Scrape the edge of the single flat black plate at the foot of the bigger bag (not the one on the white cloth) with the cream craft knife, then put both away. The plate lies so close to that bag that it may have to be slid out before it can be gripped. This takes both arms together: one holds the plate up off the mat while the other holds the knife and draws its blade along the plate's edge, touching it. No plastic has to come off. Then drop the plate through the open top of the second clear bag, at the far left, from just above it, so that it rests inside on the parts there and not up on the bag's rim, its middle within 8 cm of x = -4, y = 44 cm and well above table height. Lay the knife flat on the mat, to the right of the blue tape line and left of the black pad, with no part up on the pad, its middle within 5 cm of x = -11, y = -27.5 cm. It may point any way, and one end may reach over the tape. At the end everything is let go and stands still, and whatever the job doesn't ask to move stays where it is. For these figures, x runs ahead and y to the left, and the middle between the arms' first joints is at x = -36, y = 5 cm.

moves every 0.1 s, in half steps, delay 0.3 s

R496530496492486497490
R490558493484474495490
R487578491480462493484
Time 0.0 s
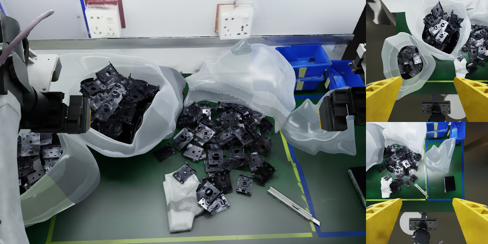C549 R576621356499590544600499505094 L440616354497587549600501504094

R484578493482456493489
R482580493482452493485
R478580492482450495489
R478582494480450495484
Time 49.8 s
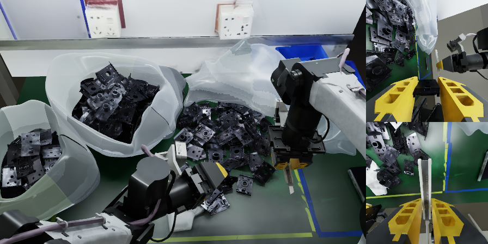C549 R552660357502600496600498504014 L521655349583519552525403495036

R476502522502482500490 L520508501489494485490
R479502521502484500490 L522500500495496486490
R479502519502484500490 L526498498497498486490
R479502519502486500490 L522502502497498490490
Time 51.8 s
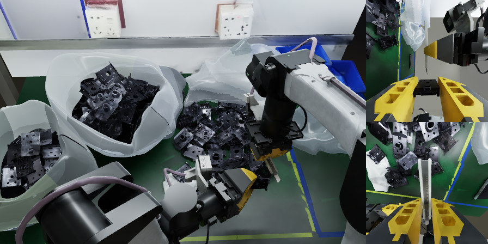C549 R544661363502600497597499526014 L533656348584500554499400502036

R494494498
R488488495
R485484491
R485484489
R487486487
R487488489498506500490
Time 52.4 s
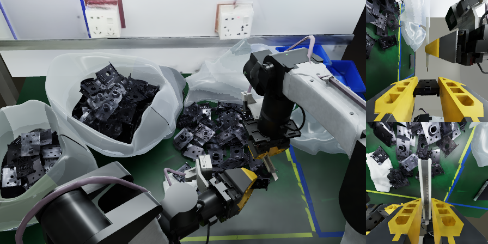C549 R542659364502600499596499528014 L534656348584500554499400502036

R489492489498508500490
R491496489498508500490
R493498489496508500490
R493498489496506500490
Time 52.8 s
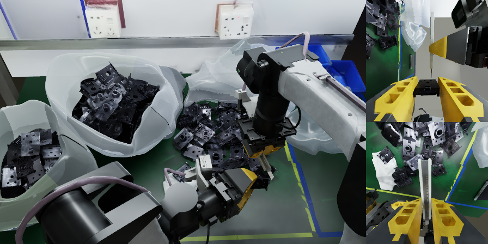C549 R539657363501600500596499529014 L534656348584500554499400502036

R495506492498506500490
R495512492498506500490
R497518488496506500490
R497524486496506500490
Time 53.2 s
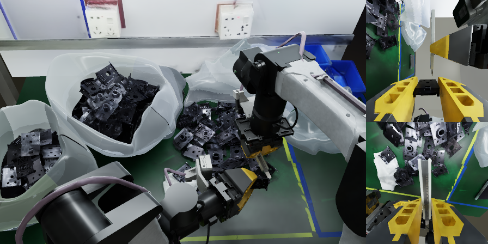C549 R538657362502600500596498529014 L534656348584500554499400502036

R499532484494508500490
R499532480492506499490 L502496496
R505532480492506499490 L500496498
R505532480492506499490 L500496498
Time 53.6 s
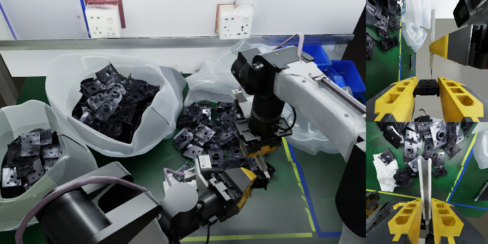C549 R537659363502600501596498529014 L533656348584501555500400502036

R505526480492506499490 L500496498
R505518480492506499490 L500496498
R505508482494506500490
R505500482494506500490
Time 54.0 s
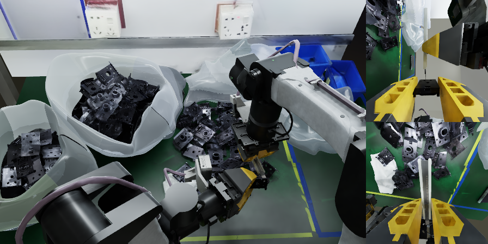C549 R537662363502600500596498528014 L533656348584501554500400502036

R505492484494506500490
R505486486494506500490
R503480490496506502490
R501478492498506502490 L498504502
R501478492498506502490 L498506502
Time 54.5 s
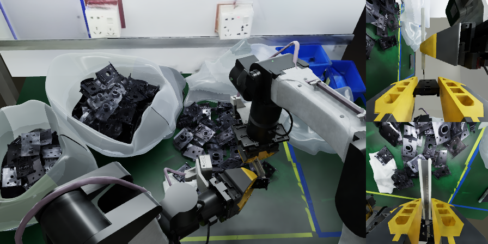C549 R537661362502600500596498528014 L534655348585500553499400501036

R502478494498506502490 L498506502
R502484494 L500506502
R502492494 L500506502
R503504492496506500490 L500506502
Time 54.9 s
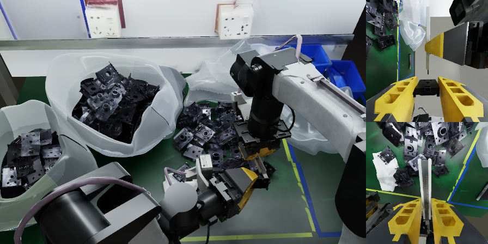C549 R537658362502600500596498528014 L534655348585499553499400501036

R503510492496506500490 L500506502
R503518490496506500490 L500504500
R505524488494506500490 L500506500
R505530486494504500490 L500504500
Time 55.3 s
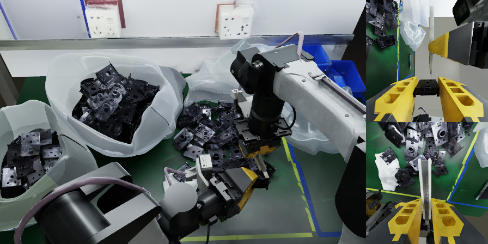C549 R537657362502600500596498528014 L534655348584499554499400501036

R507532482492504497490 L500504500
R507526480492504497490 L500504500
R507526482492504497490 L500504498
R507528482494504500490 L500504500
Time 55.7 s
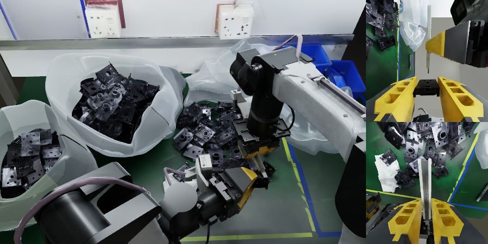C549 R537659363502600501596498528014 L533655348584499554499400501036

R507526482494504500490 L500504498
R507520480492504497490 L500504500
R507512482494504500490
R507512482494504500490
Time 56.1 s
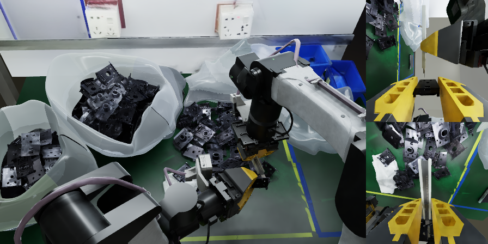C549 R537662363502600500596498528014 L533655348584500554499400501036

R507512482494504500490
R507512482494504500490
R505506486496504500490
R505502490
R503498492 L498496502
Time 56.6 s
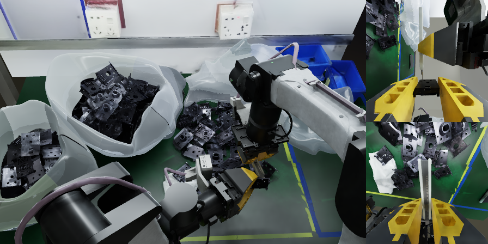C549 R537663362502600499596498528014 L534656348585500553499400502036

R500496494 L498496502
R500496496 L498496504
R500496498 L498496504
R498496498 L498496504
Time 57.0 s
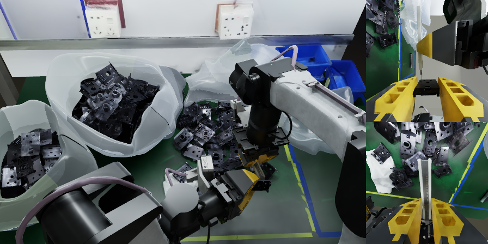C549 R538664361503600498596498527014 L534656347585501552500400502036

R498496500 L498496504
R498496500 L498496502
L498498502
L498498502
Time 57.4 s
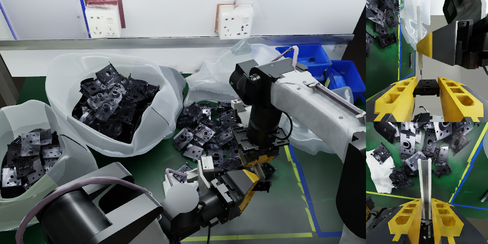C549 R538664361503600498596498527014 L534656347585501552500400502036

L498498504
L498498502
hold
R502496502500496500490
R506492504500492500490
R510486505500486500490
R512478503500482500490
R510472501500476500490 L498500504
R510468501502474498490 L496504506
R512468499504478496490 L496506506
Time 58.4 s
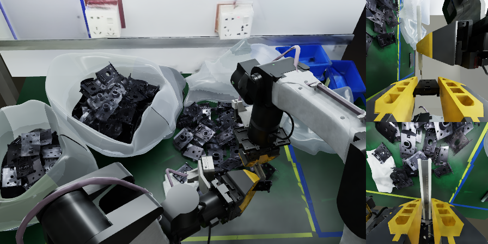C549 R538663361501600497596500528014 L535655346585499552499400501036

R512468499504484496490 L496506506
R512474501504488496490 L496508506
R512478503504490496490 L495508508
R512482503504492494490 L496508506
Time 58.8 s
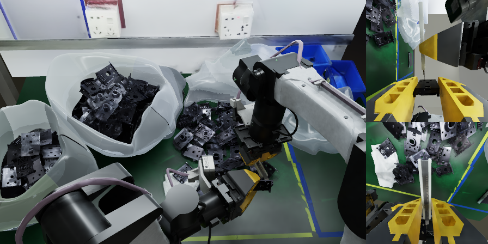C549 R538660360500600497594501535014 L535655346586499551498400501036

R512484503504492494490 L496508506
R512484503504492494490 L496508506
R512484501502494494490 L496506506
R512486501502494494490 L496506506
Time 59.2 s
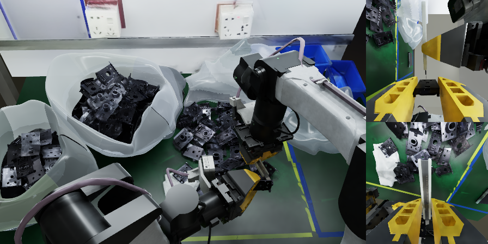C549 R538660360500600497593501537014 L535655346586499552498400501036

R507492511506496496490 L504500494
R505498508 L504500494
R506500506 L505500492
R504502506 L507500490
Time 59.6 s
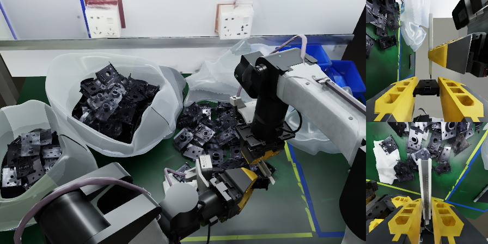C549 R538658359500600497592501539014 L534656348584500554499400502036

R502504506 L513496481500512498490
R500504506 L513496479500512498490
R500504504 L513496481500510498490
R500504504 L509496485500508498490
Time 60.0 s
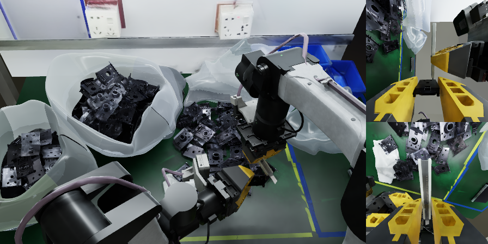C549 R539657359502600498592499540014 L532656350582501557500400502036

R500504502 L507498488500506498490
R498504502 L507498490
R498504502 L504502494
R498504502
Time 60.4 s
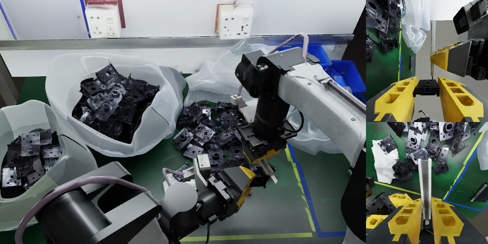C549 R539657359502600498592499540014 L533656349583500555499400502036

R498504502
R498504502
R498504502
R498504502
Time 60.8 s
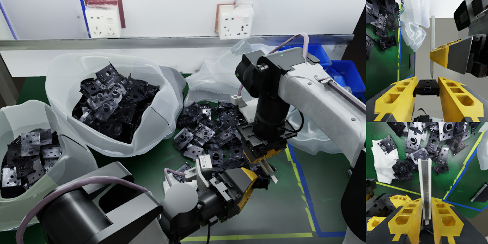C549 R539657359502600498592499540014 L534656348584500554499400502036

R498504502
R496502506
R491500509
R487500507
R488500499
R488500495
R486498493
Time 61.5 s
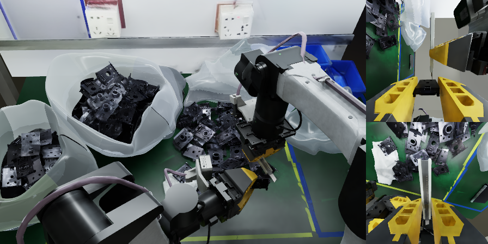C549 R539657361502600498592499540014 L534656348584500554499400502036

R482500493
R482500493
R486506493
R490510495
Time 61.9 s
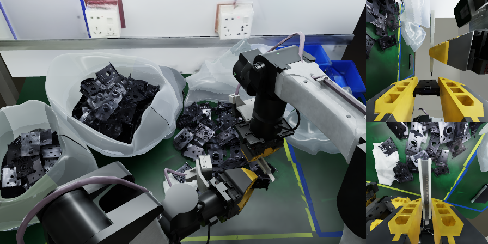C549 R538658361502600498592499539014 L534656348584500554499400502036

R494516496
R497522492
R497528486
R499532482492500497490
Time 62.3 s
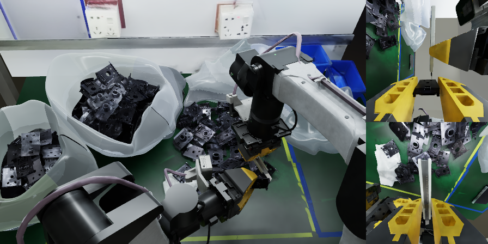C549 R537658362501600500592499539014 L534656348584500554499400502036

R499530480492500497490
R499530482492500497490
R499526482492500497490
R499520482492500497490
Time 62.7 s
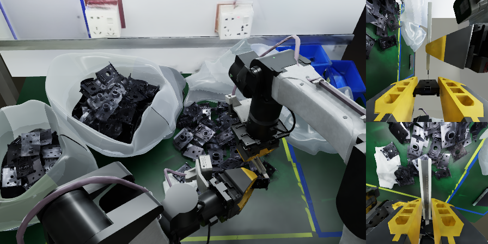C549 R536660362501600501592499539014 L534656348584500554499400502036

R499512482492500497490
R499506482494500498490
R499500482494500500490
R499494484494500500490
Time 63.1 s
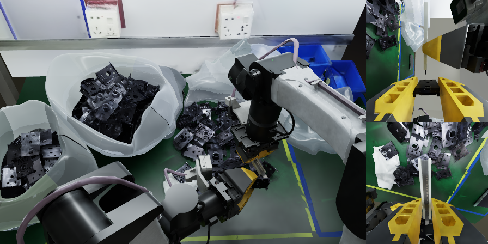C549 R536661362501600501592499539014 L534656348584500554499400502036

R497488486
R495482490
R492480493
R494480494
R494486494
R494494494
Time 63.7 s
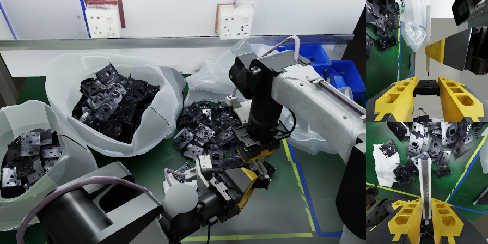C549 R537659361502600499592499539014 L534656348584500554499400502036

R495504492
R495512492
R495518490
R497522488
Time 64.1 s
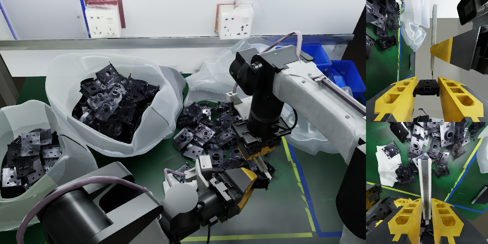C549 R537657362501600500592499539014 L534656348584500554499400502036

R497528484494500500490
R499532482492500497490
R499532480492500497490
R499530482492500497490
R499524482492500497490
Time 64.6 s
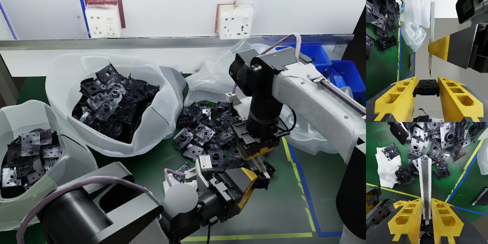C549 R536659362501600501592499539014 L534656348584500554499400502036

R499520482494500498490
R499518482494500498490
R499516482492500497490
R499514482494500498490
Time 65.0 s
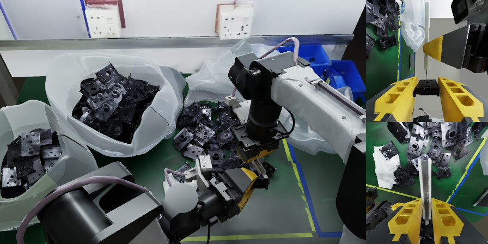C549 R536661362501600501592499539014 L534656348584500554499400502036

R499514482494500500490
R499512484494500500490
R499506488 L498496504
R499502492 L498496506
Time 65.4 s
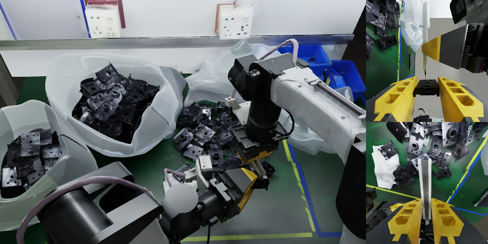C549 R536662361502600499592499539014 L534656347584500554499400502036

R498500494 L498496504
R498498496 L500496504
L498496504
L498496504
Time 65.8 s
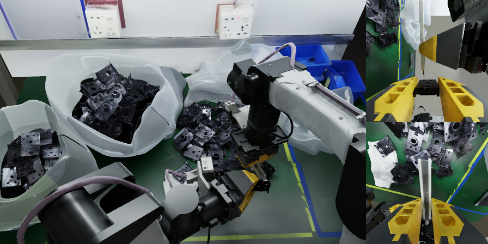C549 R537663360503600498592498539014 L534656347585500553499400502036

L498496504
R510496505500506500490 L498496504
R521494512500512502490 L500496504
R525486514500520502490 L500496504
R529476512500524502490 L498496504
R527468510502526500490 L500496504
R521460517506528500490 L500496502
R508458523510520503490 L502496498
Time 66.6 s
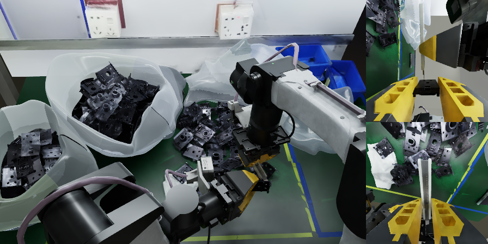C549 R539663360502600495594499533014 L534656347585500553499400502036

R503462520510514503490 L502496498
R499472518510508503490 L502496498
R495476518510504501490 L502496498
R493478516510502501490 L502496498
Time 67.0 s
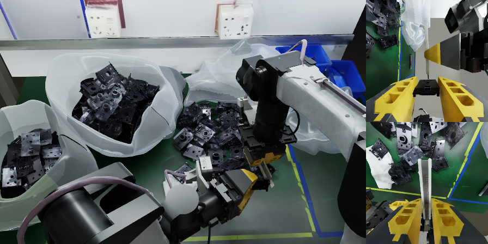C549 R540660359503600494597499523014 L534656347584500555499400502036

R493478516510502503490 L502496498
R495484516508500503490 L502496498
R495490516508500503490 L502496498
R495494516508500503490 L502496498
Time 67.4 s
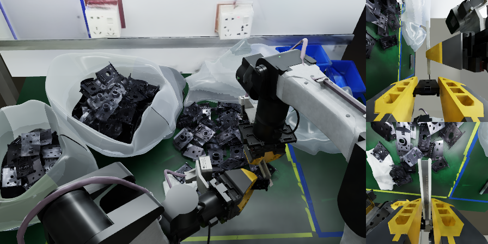C549 R540660359503600494598498521014 L534656348584500554499400502036

R495500512508500503490 L502496498
R497506512506500502490 L504496498
R497508508 L504496496
R498508506 L504496496
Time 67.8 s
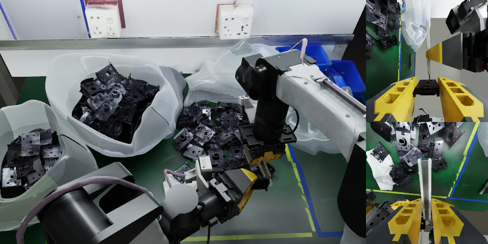C549 R540660360503600495598498521014 L533656348584501555499400503036

R498508506 L504496496
R498508506 L502494498
R498508506 L502496500
R498502506 L500496500
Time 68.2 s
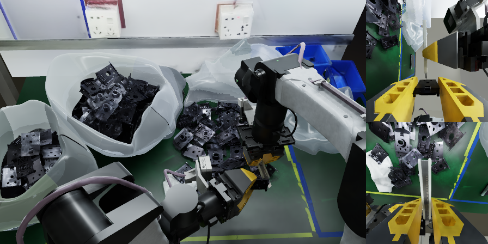C549 R540663360503600495598498521014 L533657348584501554499400503036

R498498506
R497494508
R497494508
R497494508
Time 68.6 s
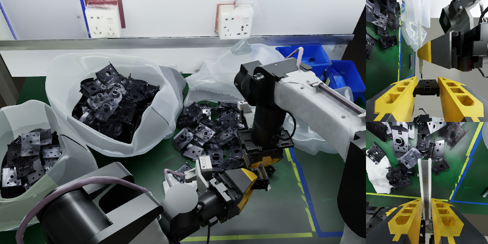C549 R540664360503600495598498521014 L534656348584500554499400502036

R497494508
R497494508
R498494506
R498494506
R498494504
R500496504
R500496504
R498496502
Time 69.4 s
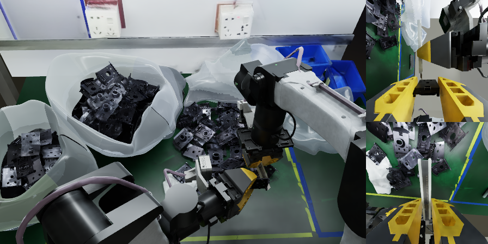C549 R540664360503600497598498521014 L533656348584500555499400502036

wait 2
R500498500502502500490
R498496500502504500490
R500494500500506500490
R502492498500508500490
R500486498500508500490
R500480498500508500490
R498474500500508500490
